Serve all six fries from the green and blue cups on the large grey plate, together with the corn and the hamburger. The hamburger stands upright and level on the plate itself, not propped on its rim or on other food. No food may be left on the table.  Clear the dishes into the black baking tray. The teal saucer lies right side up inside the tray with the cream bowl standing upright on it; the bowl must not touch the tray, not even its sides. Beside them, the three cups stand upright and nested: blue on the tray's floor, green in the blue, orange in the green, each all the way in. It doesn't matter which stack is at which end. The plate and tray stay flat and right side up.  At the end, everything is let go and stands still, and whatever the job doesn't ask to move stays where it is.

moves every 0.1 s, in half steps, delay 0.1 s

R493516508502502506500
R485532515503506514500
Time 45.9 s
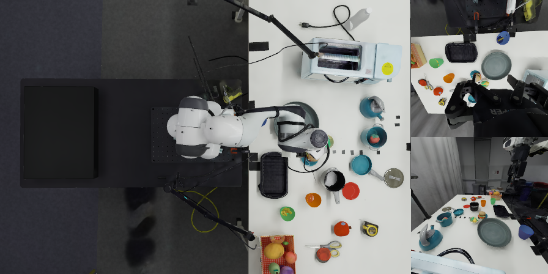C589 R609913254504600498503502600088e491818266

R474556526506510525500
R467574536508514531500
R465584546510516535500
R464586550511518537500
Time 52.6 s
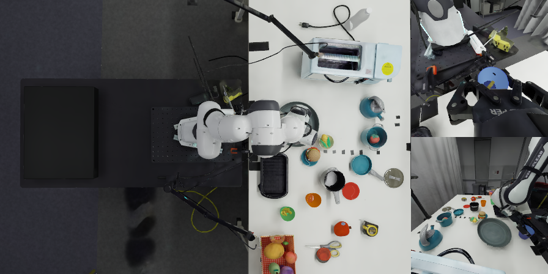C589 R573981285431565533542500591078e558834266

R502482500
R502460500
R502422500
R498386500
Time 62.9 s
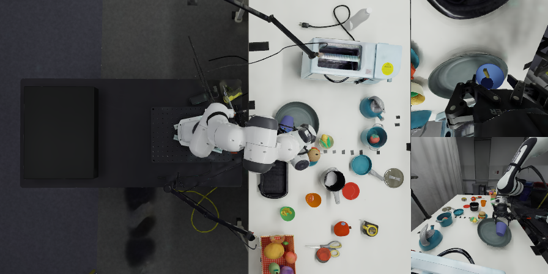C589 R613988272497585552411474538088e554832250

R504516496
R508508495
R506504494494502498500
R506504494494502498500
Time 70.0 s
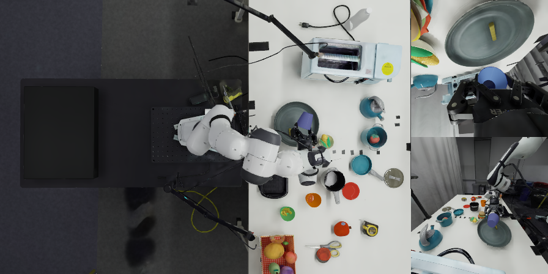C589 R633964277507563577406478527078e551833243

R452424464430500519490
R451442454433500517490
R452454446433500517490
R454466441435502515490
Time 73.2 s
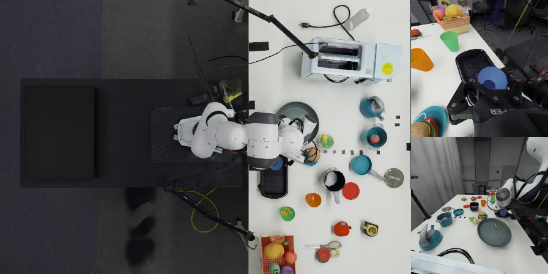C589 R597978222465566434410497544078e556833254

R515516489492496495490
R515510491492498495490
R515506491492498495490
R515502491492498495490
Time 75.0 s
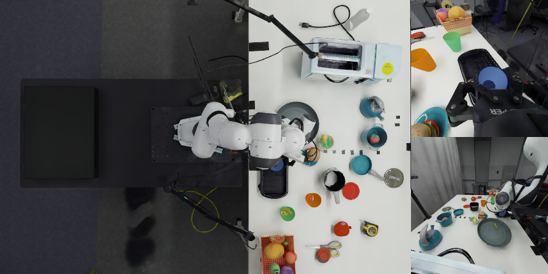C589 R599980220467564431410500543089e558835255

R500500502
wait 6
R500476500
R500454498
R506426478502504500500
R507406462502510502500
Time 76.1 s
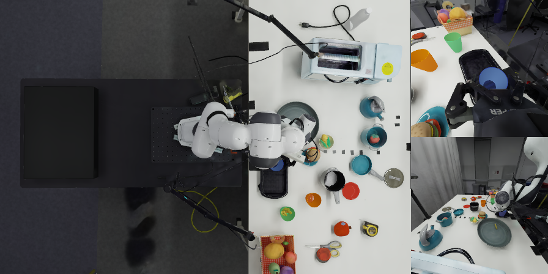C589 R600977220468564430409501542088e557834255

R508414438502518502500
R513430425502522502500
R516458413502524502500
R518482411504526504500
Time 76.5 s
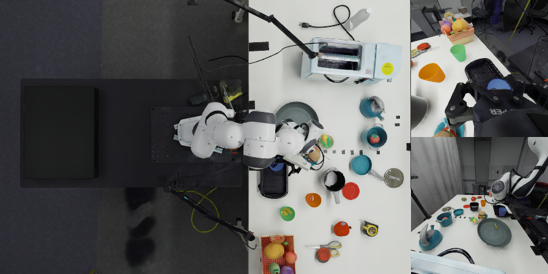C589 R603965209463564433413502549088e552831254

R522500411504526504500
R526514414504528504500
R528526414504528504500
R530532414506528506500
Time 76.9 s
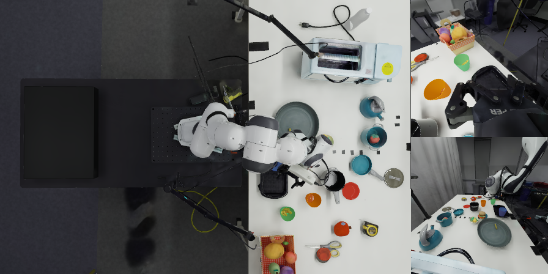C589 R607964195456564437419503559088e554833249

R532536414506528506500
R534536412506528506500
R536536412504528504500
R536534412504528504500
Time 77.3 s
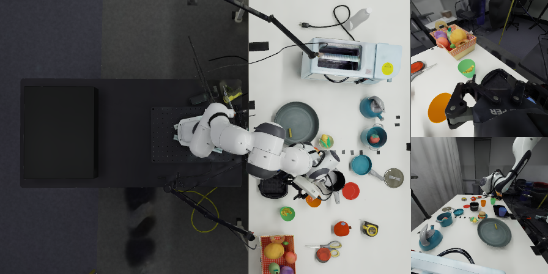C589 R611966182449564443427503568088e561840243

R526530440506520504500
R524528446506520504500
R521526453506518504500
R521524453506518504500
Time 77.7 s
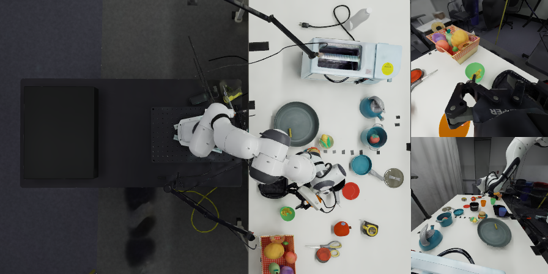C589 R614969171444564448433502574088e566848238

R516520467506514504500
R514522471506514504500
R512520475506512504500
R510518477504512504500
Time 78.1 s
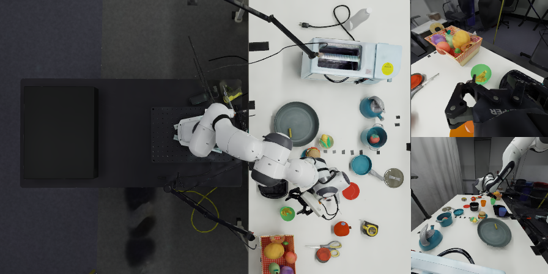C589 R617970166441564451437502578088e568853235

R510518479506510502500
R507518482506510502500
R505516484506510502500
R505516486506510502500
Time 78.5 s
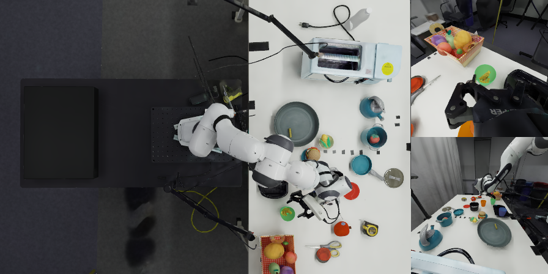C589 R618971162440564452439502580088e570856233

R505516486506510502500
R503514490506508504500
R500514496506506504500
R498514502506506504500
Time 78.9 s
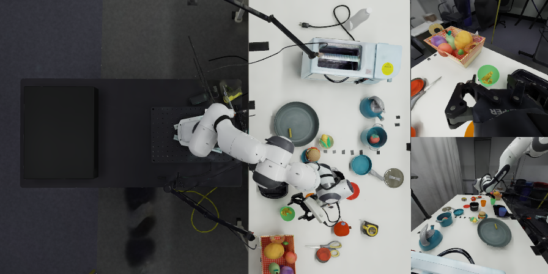C589 R619971160439564454441502581088e571859232

R498512504506504502500
R498512506506504502500
R498510506506504502500
R498508504504504502500
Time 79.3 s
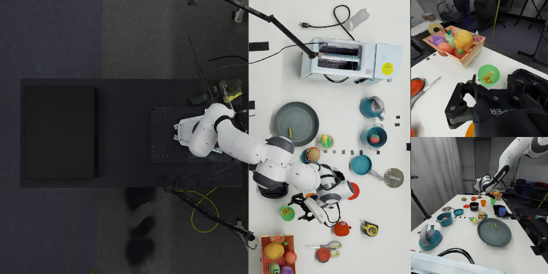C589 R619972160438564455442501581088e571860232

R498506502
R498504500
hold
hold
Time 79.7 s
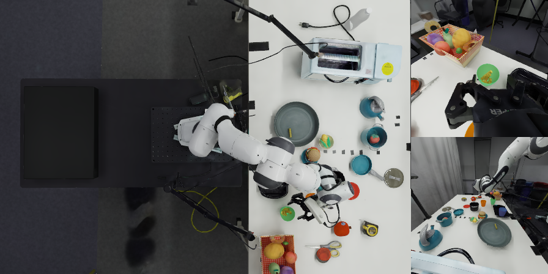C589 R619973160437564457443499582088e572861232

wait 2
R496510496
R493524491
R485538483
R482552477
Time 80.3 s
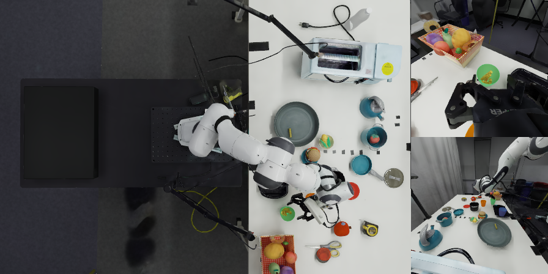C589 R617974160436564457443499582088e572862231

R474548470
R469540464
R472528466
R476516474498496496500
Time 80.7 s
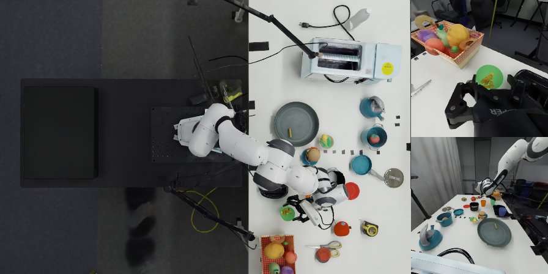C589 R613980156435564458445498583088e572864229

R485510485498494496500
R492506493498494496500
R498504498498492498500
R498502498498492498500
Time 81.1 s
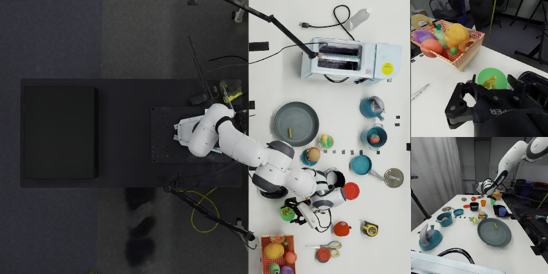C589 R611981154435564459445498584088e572865228

R498502498498492498500
R498502498498492498500
R496500498498494498460
R496496500498496498460
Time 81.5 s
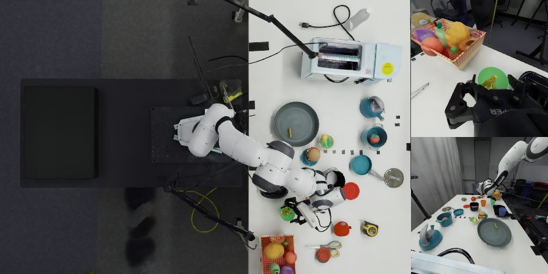C589 R611983154436564458443498582086e572864228

R496492500498498498460
R496490500498500498460
R496492500498502498460
R498496500498502498460
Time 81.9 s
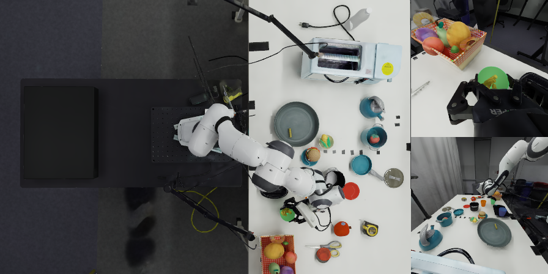C589 R611982154437564457442498581077e571863228

hold
hold
hold
hold
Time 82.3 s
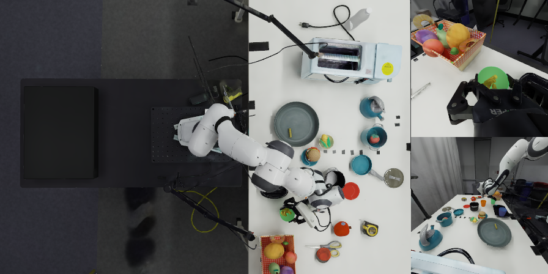C589 R611981154437565457443499582077e571862228

R502480500
R504460500
R502422500
R500390502
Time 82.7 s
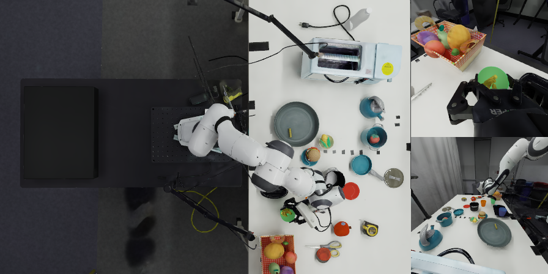C589 R612978153438565456443501582077e570860229

R494406506
R491434509504500504490
R489470513506500506490
R489492515506500506490
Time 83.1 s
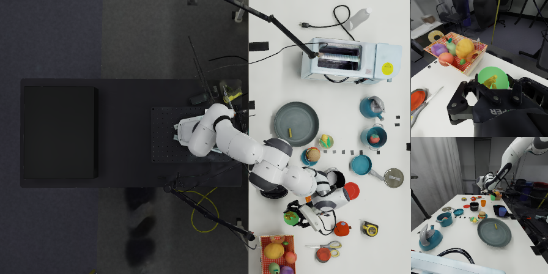C589 R612966152439565454443504582077e567855230

R491500515505500508490
R493500514506500506490
R497496510506500504490
R501496508
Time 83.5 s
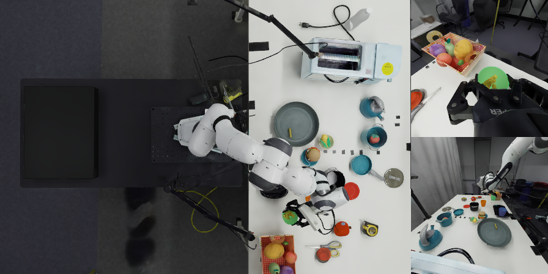C589 R611967153438564455442501582077e567854231

R502498506
R504498504
R504498502
R504498500
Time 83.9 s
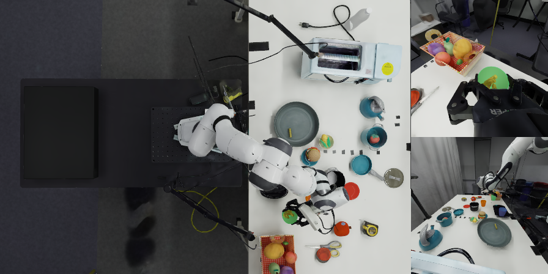C589 R610967154437564456442499582077e567854231

R504498498
R504498496
R502500496
hold
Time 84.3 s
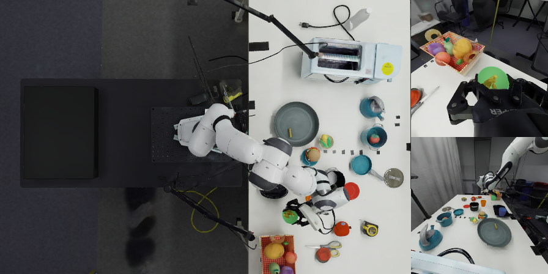C589 R611966154438565457442499582077e567854231

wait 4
R500476498502498498490
R500450498506496496490
R500402500513492491490
R498362504519490485490
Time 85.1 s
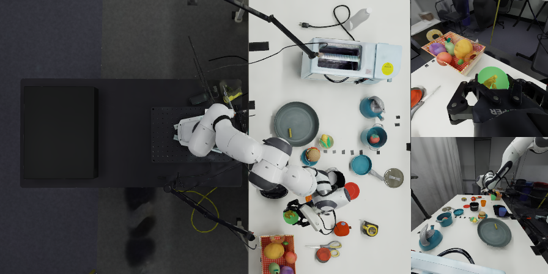C589 R612962154439566457441498581077e564850232

R496344524526486480490
R489342545528482476490
R487378571528482476490
R488416589526480478490
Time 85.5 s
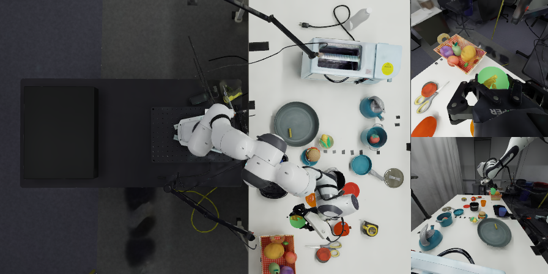C589 R615939156448577463436494577077e556839236

R491462602524482480490
R492494606522482479490
R495516604519484481490
R495526602517486483490
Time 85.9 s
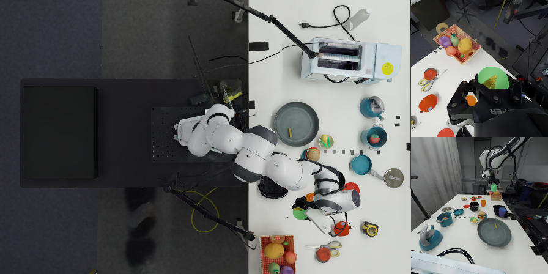C589 R616934171457585469430491571077e547830242

R495532598515486483490
R497534596513488483490
R497534596511488483490
R497534596511488485490
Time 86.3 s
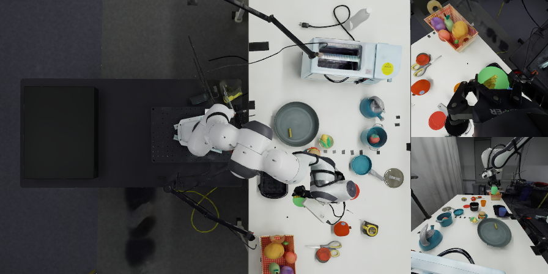C589 R618939185464590475426489567077e543827246

R497532598511488485490
R499532598511488485490
R499532598511488485490
R499532598511490485490
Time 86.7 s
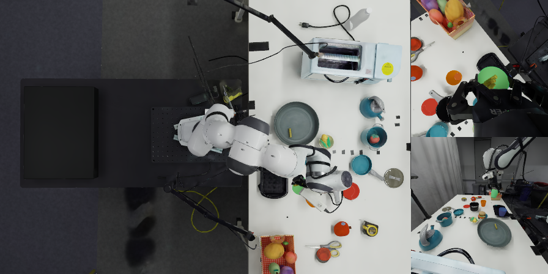C589 R619944199470593479423489562077e540825250

R499532596511490483490
R499530596511490483490
R499530596511488483490
R499530596511488485490
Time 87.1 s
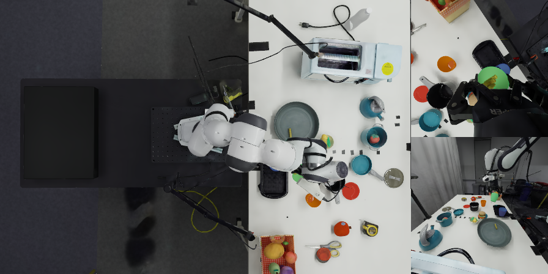C589 R621949213476596485419489558077e539824253

R501530596511488485490
R501530596511490485490
R501530594511490485490
R501530594511490483490
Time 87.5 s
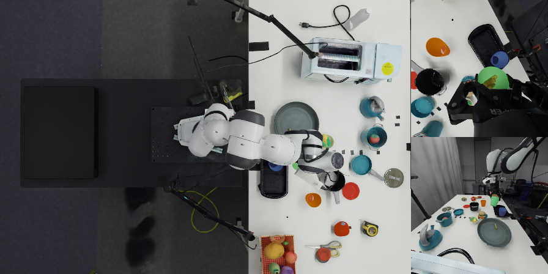C589 R623954228482598491416489554077e538823255

R501530594511490483490
R501528594511490483490
R499528592511490485490
R499528592511490485490
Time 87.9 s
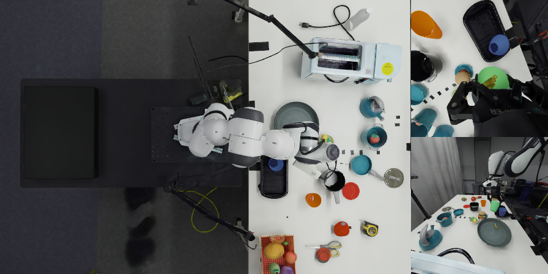C589 R624959242488599497414490549077e538823257

R501528592511490485490
R503530592511490485490
R503532592511490485490
R505536593513490485490
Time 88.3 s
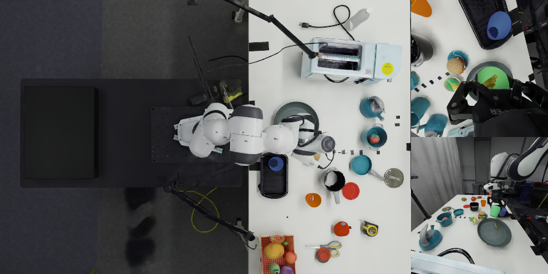C589 R625963255493600503411492545077e539823259

R507540595513490485490
R507542595513490485490
R509542595513490485490
R509542595513490485490
